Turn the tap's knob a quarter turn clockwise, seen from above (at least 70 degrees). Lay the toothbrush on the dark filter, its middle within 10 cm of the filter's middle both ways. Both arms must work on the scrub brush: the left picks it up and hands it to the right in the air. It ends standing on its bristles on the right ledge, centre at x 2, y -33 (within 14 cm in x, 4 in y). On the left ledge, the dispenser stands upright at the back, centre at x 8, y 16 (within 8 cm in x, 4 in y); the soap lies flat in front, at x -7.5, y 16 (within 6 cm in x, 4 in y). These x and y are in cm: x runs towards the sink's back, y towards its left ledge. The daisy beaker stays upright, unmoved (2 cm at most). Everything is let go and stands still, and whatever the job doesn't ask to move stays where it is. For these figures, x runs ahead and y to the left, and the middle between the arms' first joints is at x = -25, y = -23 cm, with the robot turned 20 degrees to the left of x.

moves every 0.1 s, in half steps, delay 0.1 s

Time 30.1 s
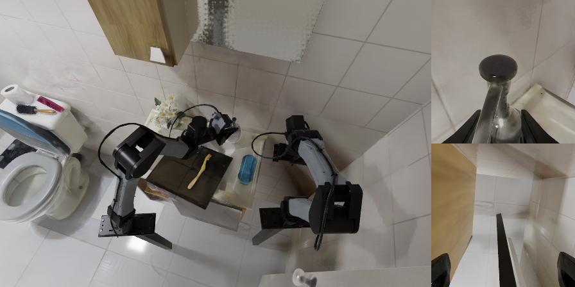C562 R572715351509598518598495482084 L520706386586521546547500412031

R488488518506498509500 L498462498
R492494511505498507500 L496464497
R495498505 L496464497
R499498506 L496464497
R501498504 L498464498
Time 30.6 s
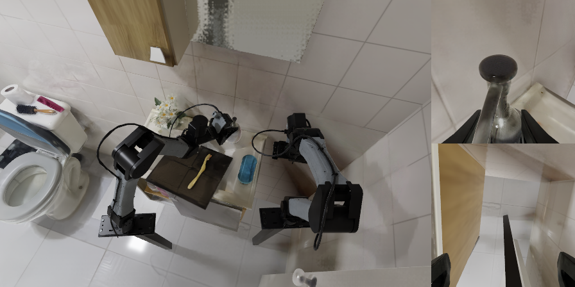C562 R570714352504598519599499483084 L520706386586523546548500412031

R501498504 L496464497
L498464498
L500466498503502494490
L502466500505502493490
L504466501507502493490
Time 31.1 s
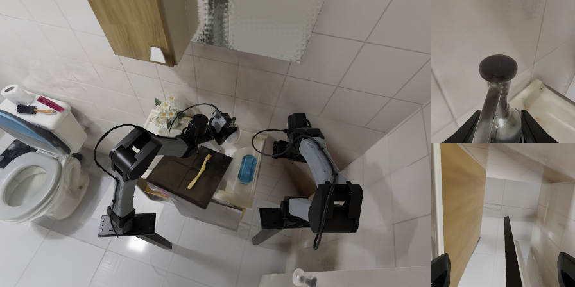C562 R570714353504598520599500483084 L519706385584527546549498413031

L506466501510502492490
L506466501510502492490
L506466503510502492490
L506468503510502492490
L506468501510502492490
L506470501510502492490
L504474501507502493490
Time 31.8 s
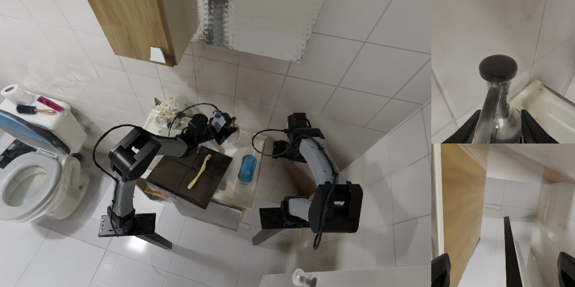C562 R570714353504598520599500483084 L519705385585526546548499412031

L504482503505500495490
L502492500
hold
hold
L500504502
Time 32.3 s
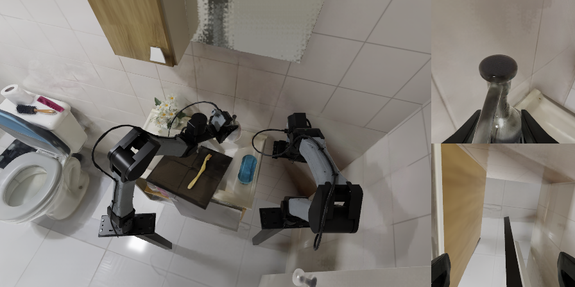C562 R570714353504598521599500483084 L520702385586522547548500412031

L500504502
L500504502
L500504502
hold
L487492483
L472480464500496502490
L454474444498494502490
L446468434500492500490
L443474436498490500490
L459492459498492502490
L454504465498490502490
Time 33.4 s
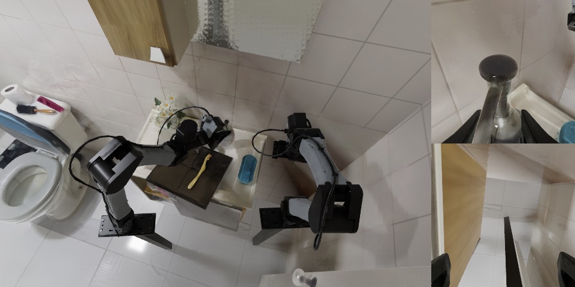C562 R570714353504598521599500483084 L510694373585521549550500413031

L446512463498490502490
L428518451495488503490
L446510463498492502490
L442500474500490500490
L435504477500488500490
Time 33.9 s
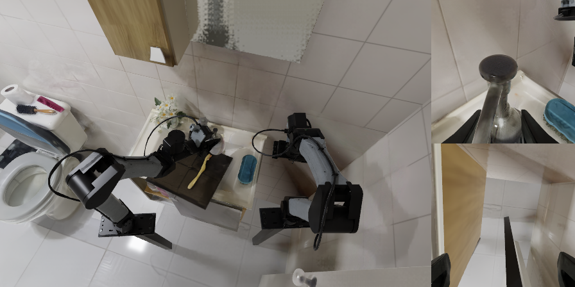C562 R570714353504598521599500483084 L500693365583521552554500416031

L418514470498486502490
L432516483498488502490
L430516493498486502490
L425520498495486503490
L410526493493484505490
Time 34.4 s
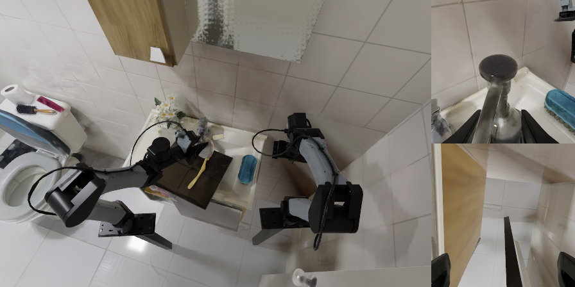C562 R570714353504598521599500483084 L486692360579519559560500420031

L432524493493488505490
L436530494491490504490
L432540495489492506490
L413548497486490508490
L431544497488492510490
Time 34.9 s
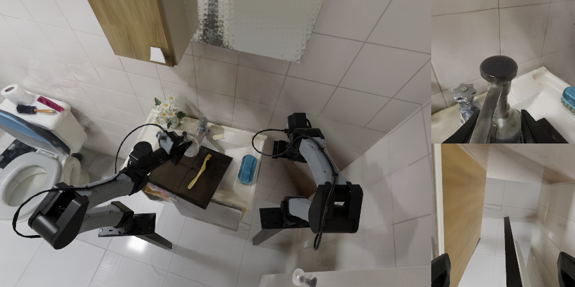C562 R570714353504598521599500483084 L469688361572513568569501427014

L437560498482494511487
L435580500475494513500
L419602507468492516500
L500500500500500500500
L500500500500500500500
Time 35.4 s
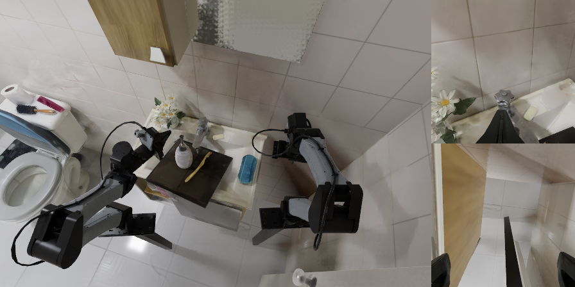C562 R570714353504598521599500483084 L455682365565505576576505435000

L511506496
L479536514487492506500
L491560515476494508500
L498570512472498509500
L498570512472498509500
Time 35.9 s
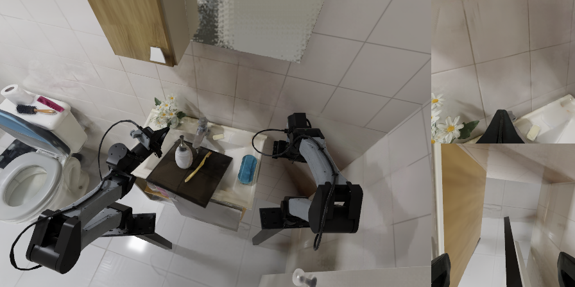C562 R570714353504598521599500483084 L457674363567494574574509433000

L500572512472498509500
L498568510474498509500
L499558506476498508500
L498542502482498507500
L498530500487498504500
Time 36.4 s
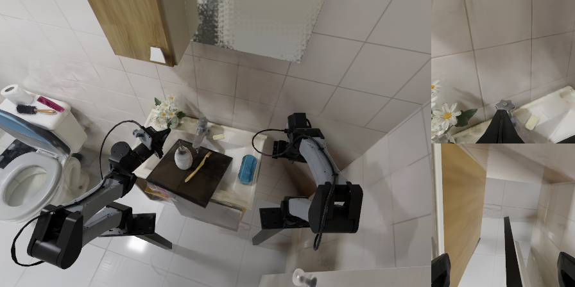C562 R570714353504598521599500483084 L457680364567502574574506433000

L498522500491498502500
L498512500
L500508500
L500504498
hold
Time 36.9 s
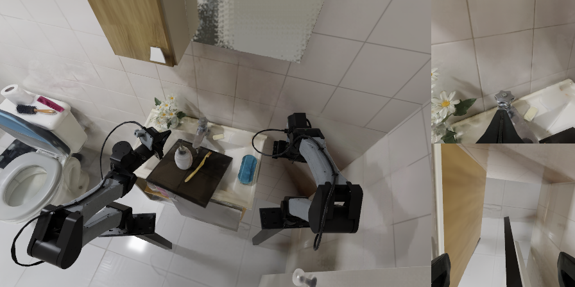C562 R570714353504598521599500483084 L457683364566506575575504434000

hold
hold
L504504491498496502514
L507506483496490501508
L514506472491482502515
L512508468489474502508
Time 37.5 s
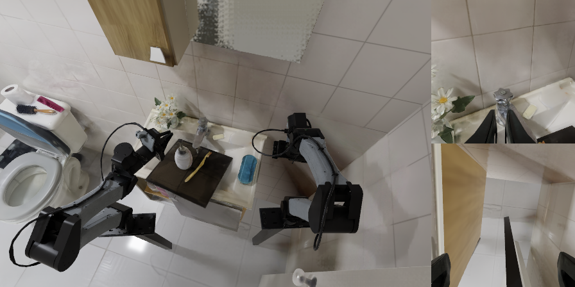C562 R570714353504598521599500483084 L459683361565507576576504435011

L506514471485468505518
L497526475480460506512
L492532478478456508518
L490526480480454508512
L487518481482452507516
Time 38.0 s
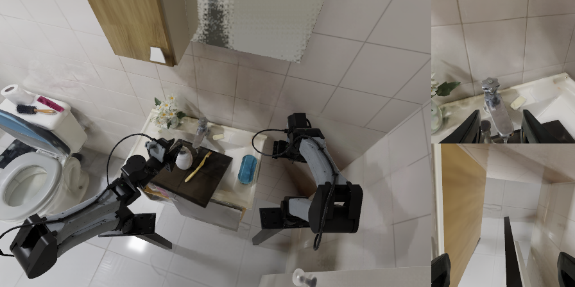C562 R570714353504598521599500483084 L465687352554517582583501445040

L487506483487450504510
L487508481487446502518
L488520479485442503513
L483532482485440503518
L478540486485440503511
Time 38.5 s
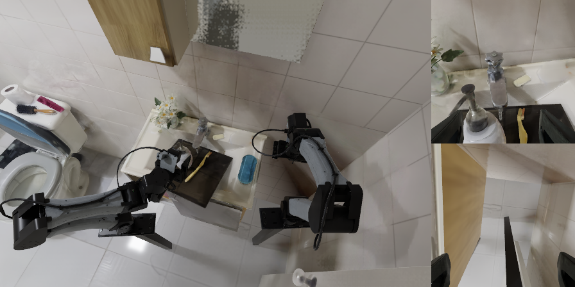C562 R570714353504598521599500483084 L469693344533530589593502465067

L473544491488444500515
L475548491490448500510
L477552491492454498512
L479552492494458501507
L478532496496468499500
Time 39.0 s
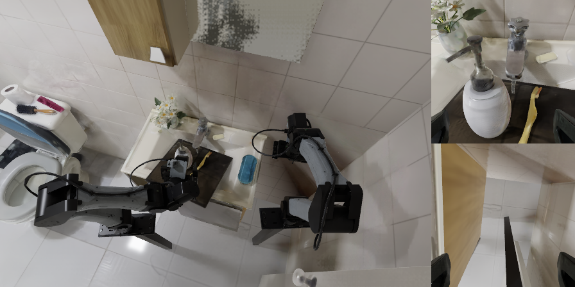C562 R570714353504598521599500483084 L469706342507540591600503491088

L482524497498472498506
L484518497500476498506
L491522496500478502500
L489520496499482504500
L490508498501486504500
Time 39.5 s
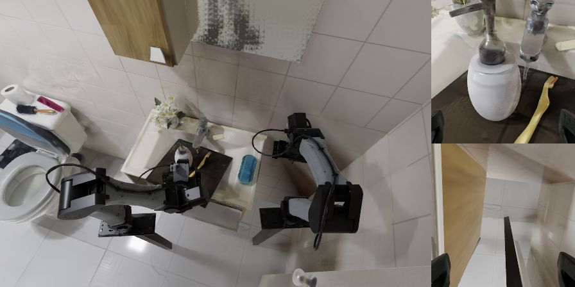C562 R570714353504598521599500483084 L467713341495545589600502505094

L490502498501490504505
L493504497501490506505
L494506497501492506500
L494510497500492508500
L493510497500492508500
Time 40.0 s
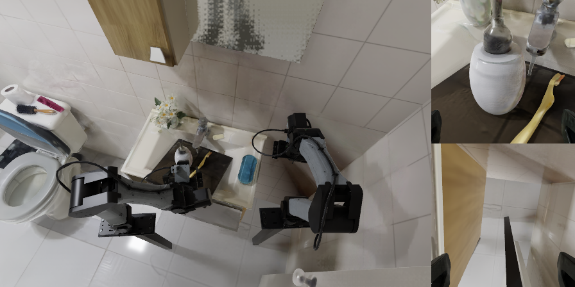C562 R570714353504598521599500483084 L467716340490546588599500511098

L494504497500494508500
L496500499500496508500
L494494499500498508500
L494494499502500509500
L494496499502500509500
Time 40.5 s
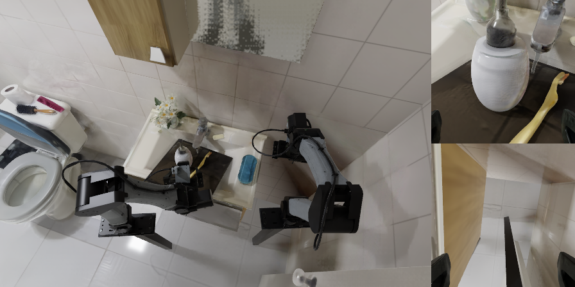C562 R570714353504598521599500483084 L467717340488546588599500513098

L496496499502500509500
L496496499500500508500
L498494502501500506500
L498494502
L498496502
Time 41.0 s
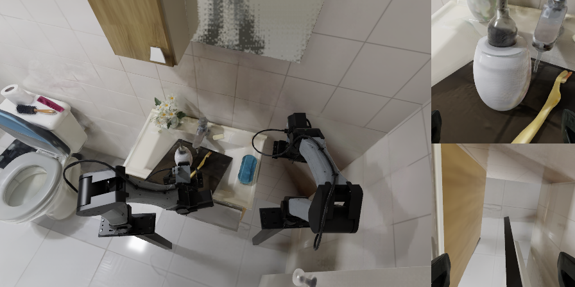C562 R570714353504598521599500483084 L467717340487546588599503513098

hold
hold
hold
hold
hold
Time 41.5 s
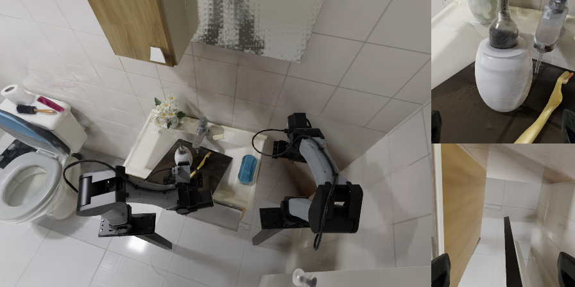C562 R570714353504598521599500483084 L466716340486546588599504513098

L500506510
L498514520
L497526534
L493538547
L493546556
L501546559
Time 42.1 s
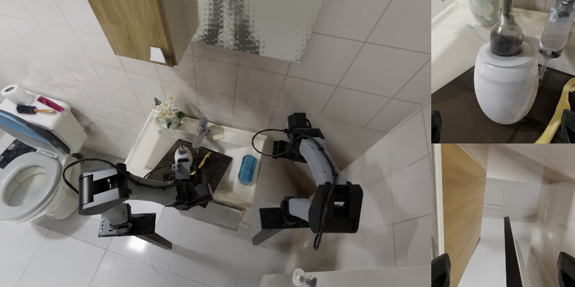C562 R570714353504598521599500483084 L464720346484544588599505516098

L507542558496506497500
L511540557495508495500
L513534547495510493500
L515530538497510493500
L516520521497510493500
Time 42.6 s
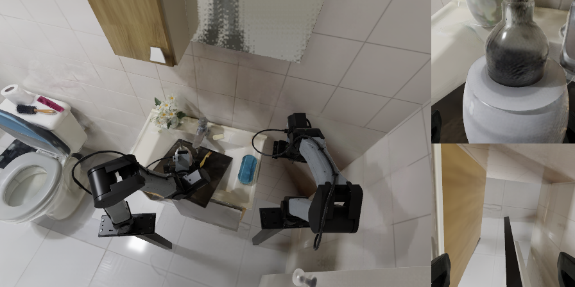C562 R570714353504598521599500483084 L462726357482544588598507517098

L516514511497510493500
L512510502495508493500
L508512500495506495500
L504512499495504495460
L504512499495504495460
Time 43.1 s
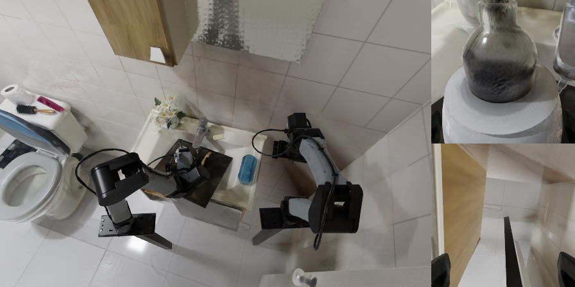C562 R570714353504598521599500483084 L464727358484544588599506515080

L502510498496504497460
L500510498496502497460
L500510498496502497460
L500510498496502497460
L500488500501504496490
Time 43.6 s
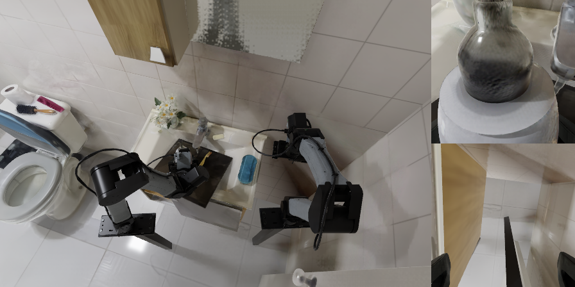C562 R570714353504598521599500483084 L464727359486544589599505513074

L498466502507506495490
L498446502513508494490
L497426504519508496490
L504428509522504494490
L513432515523500488490
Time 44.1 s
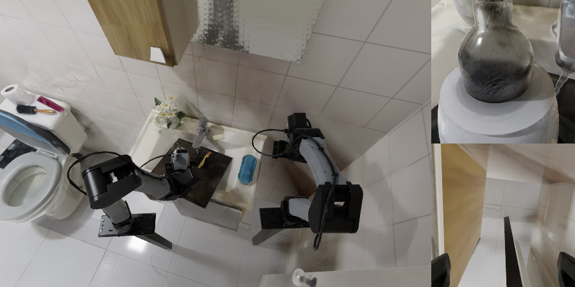C562 R570714353504598521599500483084 L462724357491544589599508507074

L515444517519496487490
L511452514517494487490
L509452514517494487490
L509452514517494487490
L509454514517494487490
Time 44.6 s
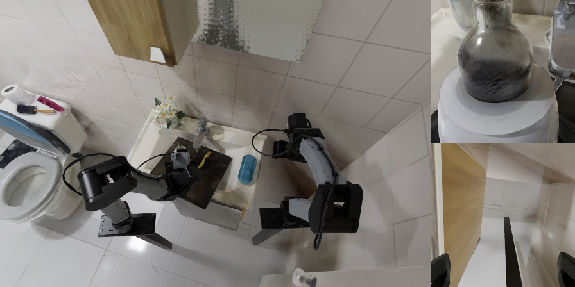C562 R570714353504598521599500483084 L463722358493542590600506505074

L506464511514494491490
L502476509511494494490
L503486505507496497490
L504492503
L504496501
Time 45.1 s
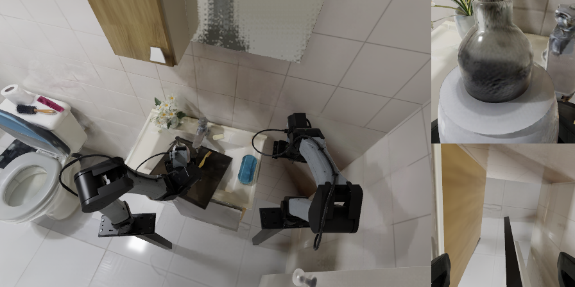C562 R570714353504598521599500483084 L463718359491537593600502509074

L504498501
hold
hold
hold
hold
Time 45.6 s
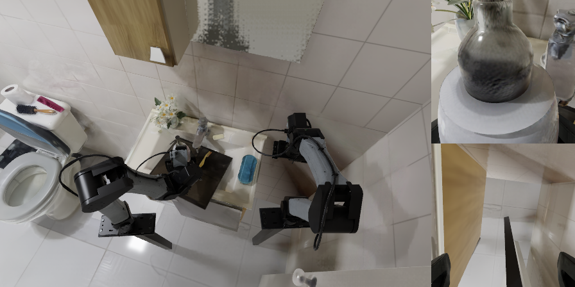C562 R570714353504598521599500483084 L464717359491536593600501509074

hold
L491498504498508502490
L482490507496514501490
L465480514494528501490
L452476515492542500490
L456476518491550502490
L473476515493558503490
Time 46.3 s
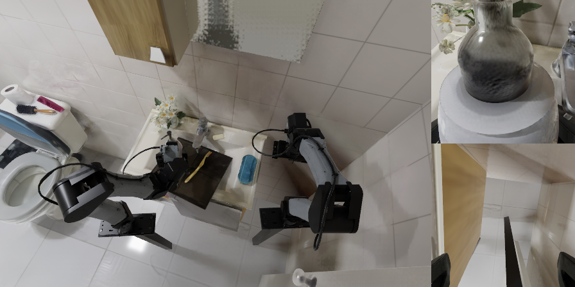C562 R570714353504598521599500483084 L452712363498538593600501502074

L491482513494564501490
L494490509494566501490
L495502505496564501490
L496510501496564501490
L496518499498562500490
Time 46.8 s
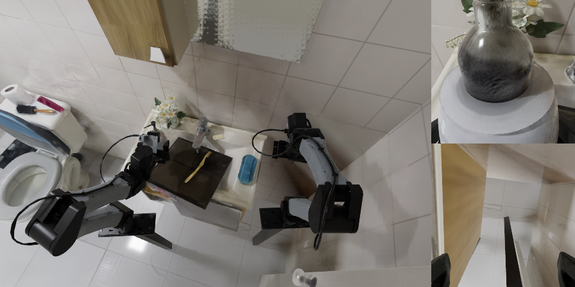C562 R570714353504598521599500483084 L439708369515540590599501483074

L494514501503562494490
L491510504510560492490
L490508508514562491490
L493502515523564488490
L495492524529566485490
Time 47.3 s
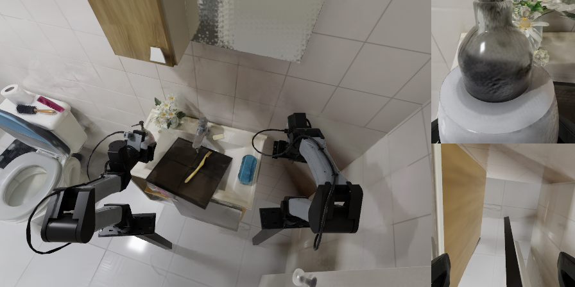C562 R570714353504598521599500483084 L424717372528547584595497470074

L510480541540570483490
L524464556549572481490
L546460566557572479490
L561464563555572478490
L565482543549564481490
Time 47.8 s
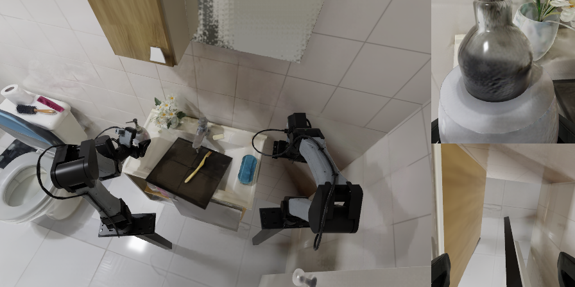C562 R570714353504598521599500483084 L419724385551534579585492448074

L559494524542554482490
L549500497533544486490
L545510480523536488490
L541510467510530490490
L537508466502526490490
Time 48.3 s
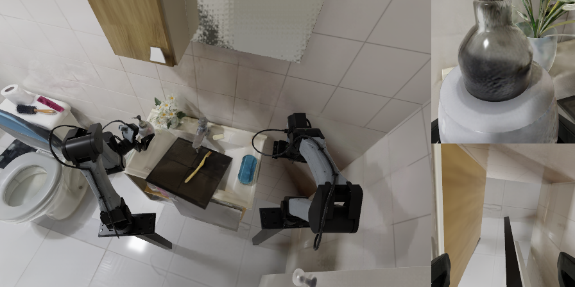C562 R570714353504598521599500483084 L422725392563517576577501436074

L536508464498524491526
L535508466496524491526
L533510466496524491523
L534516464492522490500
L529520465490518490500
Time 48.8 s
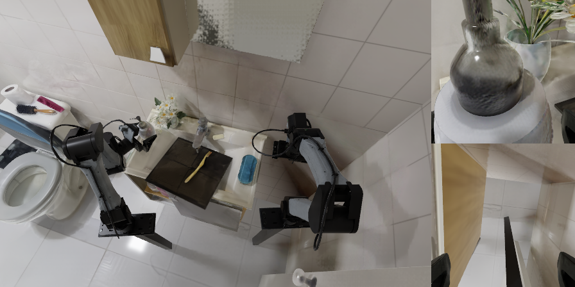C562 R570714353504598521599500483084 L423723392565514574575504434098

L525520468489514492500
L496518458489510492500
L471510452493508495500
L472508458493506497500
L466496463496504499500
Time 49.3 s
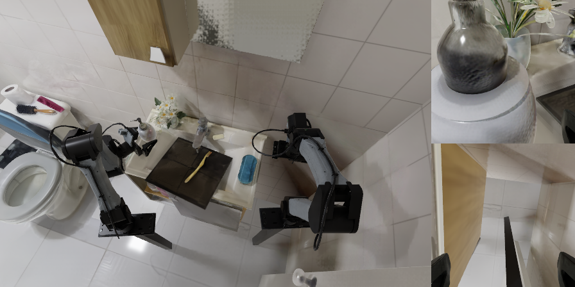C562 R570714353504598521599500483084 L421726386569515571572497430098

L472484468
L472474468
L468472473
L476478477
L485486481
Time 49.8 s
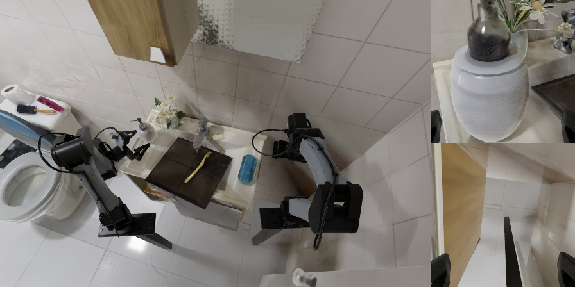C562 R570714353504598521599500483084 L416723381570514570571497429098

L484484479
L479478473
L481478480
L489484486
L500494490
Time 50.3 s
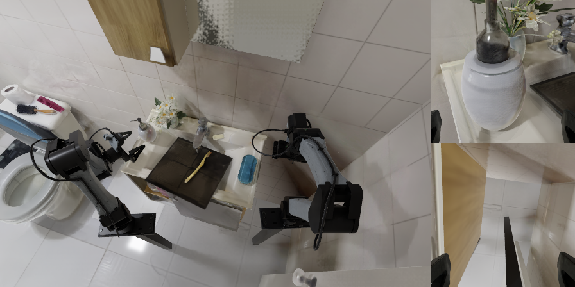C562 R570714353504598521599500483084 L413720378571514569570498429098

L499498494
L499494496
L497494495
L496492497
L496494499
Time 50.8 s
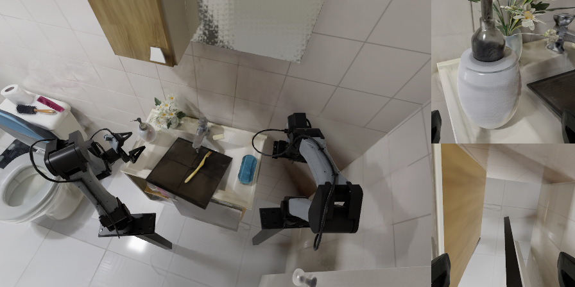C562 R570714353504598521599500483084 L413720377571515569570497428098

hold
hold
hold
L503496496498500502500
L503494493495500503500
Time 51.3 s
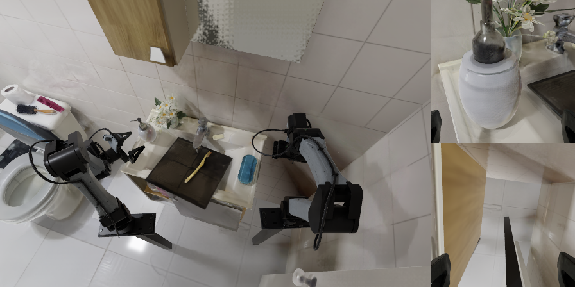C562 R570714353504598521599500483084 L413720377571515569570497428098

L509488485492498509500
L512490482488496512500
L525488474479490516500
L538490471472482517500
L556490474471472515493
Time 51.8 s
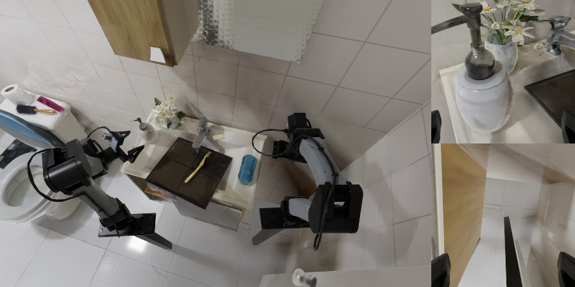C562 R570714353504598521599500483084 L417712373568522570571502430098

L562492484470460508493
L554492496471452504492
L540488506473446501500
L526486511476442499494
L520490510476440499500
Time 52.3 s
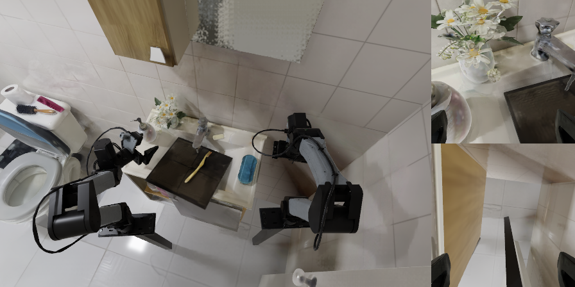C562 R570714353504598521599500483084 L434705368556533576580502440087

L517496507476440499494
L513496509477440502495
L512490512479440502495
L513474517485440503500
L518462522489436502500
